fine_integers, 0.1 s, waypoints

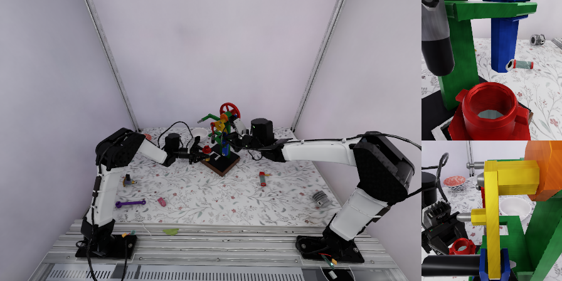R 378 -54 229, 64 71 -29, 74 -67 -1, 18. L 391 43 106, 7 -99 -14, -100 -7 0, 30. Camera -176 4 666, 77 2 -64, 1 -100 -2
37848,-5444,22886,-20120,-8841,-14830,1812,39104,4292,10645,13653,-12743,11840,3015

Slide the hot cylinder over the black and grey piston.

38043,-5156,22762,-20190,-8943,-14791,1520,39062,4218,10722,13668,-12716,11805,0
